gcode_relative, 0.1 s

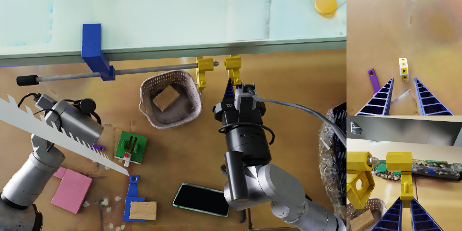R 503 -156 287, 96 5 -26, 7 -100 6, 16. L 457 329 85, 31 37 -88, 85 -52 8, 41. Camera 253 2 924, 24 0 -97, 0 -100 0

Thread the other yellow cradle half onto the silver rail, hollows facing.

T1 G91 G1 X0.0 Y0.0 Z0.0 A0.0 B0.0 C0.0 S0.0
T2 G91 G1 X1.3 Y3.4 Z-2.5 A0.7 B0.4 C0.7 S40.1
